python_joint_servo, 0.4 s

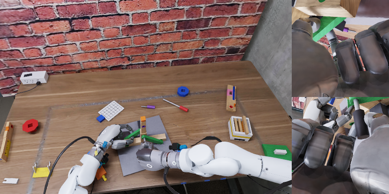R joints -31 -59 -59 -136 -121 30 8, 422 5 90, 89 3 -45, 4 -100 1, 15, tips -53 -154 227, -52 -176 228, -26 -147 132, -5 -150 127, 11 -158 120. L joints 63 15 6 -88 38 -27 -11, 511 54 51, 10 -70 -71, 99 8 6, 9, tips -67 159 213, -67 176 214, -34 149 119, -14 153 120, 4 157 115. Camera 41 66 873, 64 -10 -76, -15 -99 0
right.servo_j([-0.542, -1.029, -1.031, -2.370, -2.105, 0.532, 0.133])
right.gripper.move(0.015)
right.move_thumb(-0.053, -0.154, 0.227)
right.move_index(-0.052, -0.176, 0.228)
right.move_middle(-0.026, -0.147, 0.132)
right.move_ring(-0.005, -0.150, 0.127)
right.move_little(0.011, -0.158, 0.120)
left.servo_j([1.104, 0.268, 0.098, -1.540, 0.659, -0.463, -0.186])
left.gripper.move(0.009)
left.move_thumb(-0.067, 0.159, 0.213)
left.move_index(-0.067, 0.176, 0.214)
left.move_middle(-0.034, 0.149, 0.119)
left.move_ring(-0.014, 0.153, 0.120)
left.move_little(0.004, 0.157, 0.115)

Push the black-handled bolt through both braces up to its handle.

right.servo_j([-0.522, -1.010, -1.026, -2.338, -2.101, 0.540, 0.117])
right.gripper.move(0.000)
left.servo_j([1.104, 0.268, 0.098, -1.539, 0.659, -0.464, -0.186])
left.gripper.move(0.000)
left.move_thumb(-0.067, 0.158, 0.213)
left.move_middle(-0.034, 0.149, 0.120)
